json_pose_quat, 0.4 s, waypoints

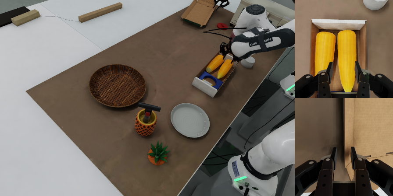R 785 -633 25, 24 15 -96, 93 25 27, 28. L 386 -3 100, 2 -32 -95, -100 -9 1, 45. Camera 237 973 761, 33 -52 -79, -74 -66 13
{"right": {"position": [0.785, -0.633, 0.025], "rotation": [0.051, 0.596, 0.790, 0.134], "gripper": 0.028}, "left": {"position": [0.386, -0.003, 0.100], "rotation": [0.114, 0.729, -0.666, 0.114], "gripper": 0.045}}

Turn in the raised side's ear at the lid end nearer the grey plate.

{"right": {"position": [0.796, -0.637, 0.021], "rotation": [0.063, 0.595, 0.789, 0.136], "gripper": 0.029}, "left": {"position": [0.422, 0.121, 0.109], "rotation": [0.128, 0.732, -0.668, 0.043], "gripper": 0.024}}
